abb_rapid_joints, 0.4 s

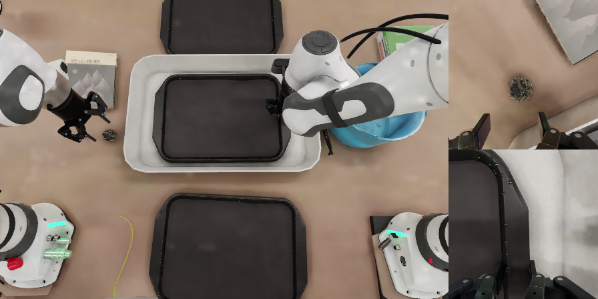R joints 52 21 -8 -135 9 155 37, 364 -178 27, -1 -1 -100, 3 -100 1, 35. L joints -30 -9 8 -167 -28 152 -57, 283 375 84, -13 -21 -97, 87 -50 -1, 62. Camera 1 3 860, 28 1 -96, 2 -100 0
T_ROB_R: MoveAbsJ [51.8,20.8,-7.9,-135.2,8.5,155.0,36.6], vmax, fine, tool0;
T_ROB_R: g_MoveTo 35.3;
T_ROB_L: MoveAbsJ [-30.5,-9.1,7.7,-166.8,-28.1,152.0,-56.6], vmax, fine, tool0;
T_ROB_L: g_MoveTo 62.1;

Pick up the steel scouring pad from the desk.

T_ROB_R: MoveAbsJ [51.4,21.5,-7.7,-135.6,8.9,156.7,36.1], vmax, fine, tool0;
T_ROB_R: g_MoveTo 0.0;
T_ROB_L: MoveAbsJ [-31.1,-6.3,7.8,-165.7,-30.4,154.0,-55.2], vmax, fine, tool0;
T_ROB_L: g_MoveTo 61.9;
